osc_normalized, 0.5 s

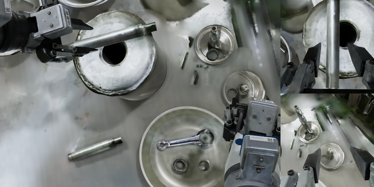R 355 -261 190, 64 -8 -77, -13 -99 0, 49. L 462 37 252, 12 -48 -87, -97 -24 0, 42. Camera 300 -194 880, 9 21 -97, 2 -98 -21

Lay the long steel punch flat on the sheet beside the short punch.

[0.000, 0.000, 0.000, 0.000, 0.000, 0.000, 0.01, 0.023, -0.087, -0.154, -0.002, 0.001, -0.020, 0.17]
